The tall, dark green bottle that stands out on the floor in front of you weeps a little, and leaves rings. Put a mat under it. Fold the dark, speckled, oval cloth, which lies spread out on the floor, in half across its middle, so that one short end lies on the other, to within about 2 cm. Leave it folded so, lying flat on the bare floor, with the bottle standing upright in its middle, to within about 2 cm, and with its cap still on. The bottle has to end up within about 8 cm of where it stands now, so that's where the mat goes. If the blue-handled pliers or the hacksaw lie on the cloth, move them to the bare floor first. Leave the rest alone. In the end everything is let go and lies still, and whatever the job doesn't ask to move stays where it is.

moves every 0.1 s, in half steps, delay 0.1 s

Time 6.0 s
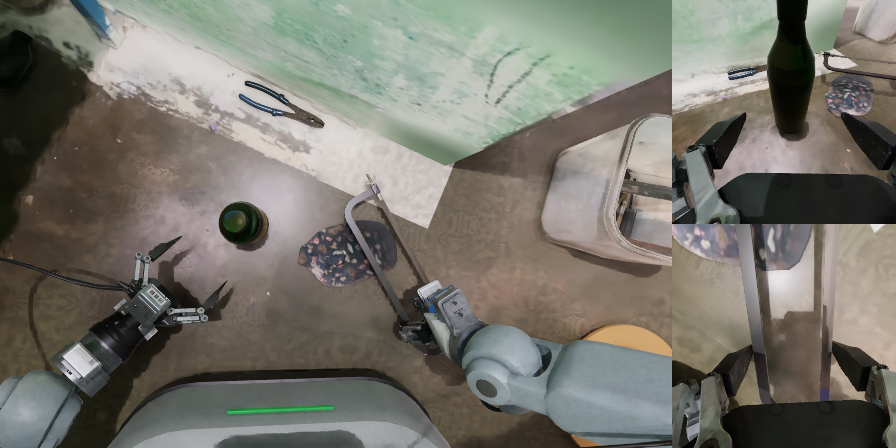C583 R570710211496600507588500548086e631565199 L472684240563545563571500430102e402594126

R590502462498528499490 L548516548
R586504471499534498490 L548516548
R578504475499538498490e516474453 L548516548
R577504481498538499490e513476456 L540514541
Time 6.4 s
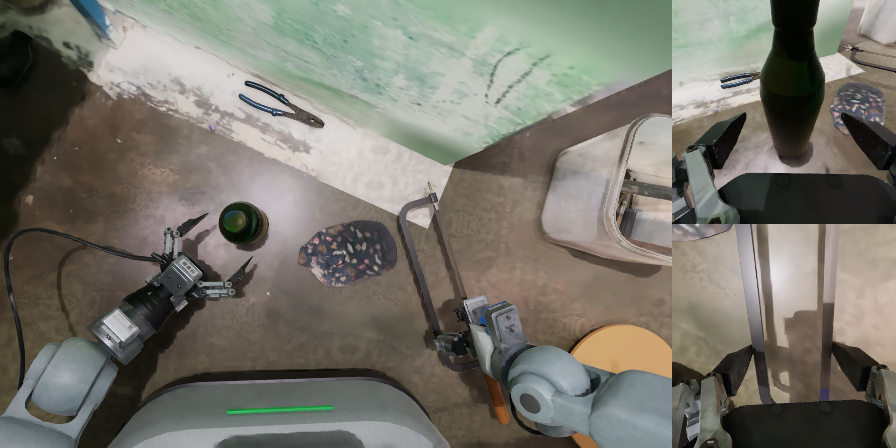C583 R586710205497600507596501527086e636558191 L482687250563545564571500430102e408603132

R577504485500540500490 L532512532
R563516492501530498490 L518508518500500500460
R545528490499518498490 L508502507500500500460
R520540496500508500490 L502502501499500502460
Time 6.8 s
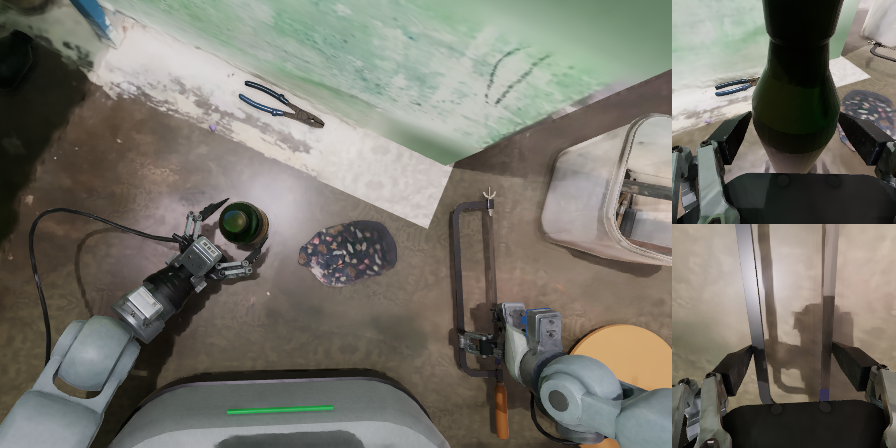C583 R599712202499600507600501503086e638555185 L487689256563545564571500430082e412608137

R511546499 L502502501499500502460
R507540496 L502500499500500500460
R510532495 L502500499500500500460
R510520495499500498516 L502500499500500500460
